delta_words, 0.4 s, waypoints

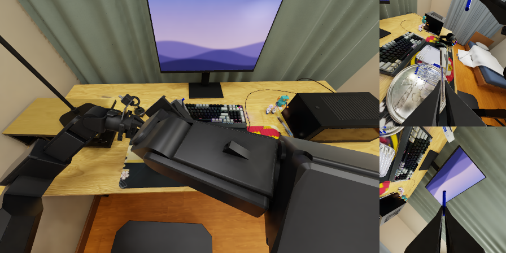R -28 267 272, 20 28 94, -65 -68 34, 4. L -140 397 267, 93 38 -3, 12 -37 -92, 7. Base. Camera 594, 0 81 58, 100 0 0

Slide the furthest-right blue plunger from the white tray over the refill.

R left 30 up 24 away 14 tipaway 10 ccw 18 tipright 15 close 3 L right 0 tipaway 0 close 7
